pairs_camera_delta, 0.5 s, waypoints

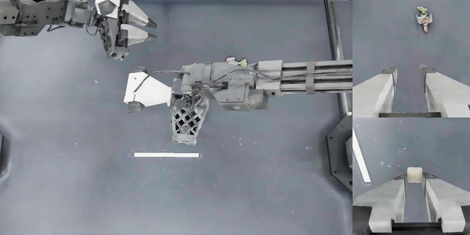R 19 -2 778, -4 27 96, 12 -96 27, 15. L -57 -190 788, 89 11 44, 1 96 -27, 24. Camera 810, 2 -28 -96

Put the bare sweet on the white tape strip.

R: position x=-30 y=+80 z=+17 rotation rx=+0.0 ry=-1.2 rz=+2.0 grip=-3 | L: position x=+0 y=+0 z=+0 grip=-1
